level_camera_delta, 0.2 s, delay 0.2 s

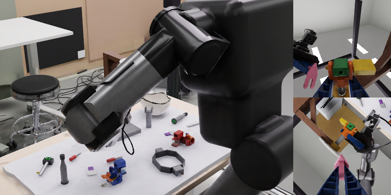R 58 416 1325, -85 23 -47, 48 71 -52, 8. L -47 482 1291, 34 -21 92, -94 1 35, 22. Camera 768, 0 40 92, 100 0 0

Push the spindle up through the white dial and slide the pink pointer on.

R500500500500500500492 L500492499500500500478
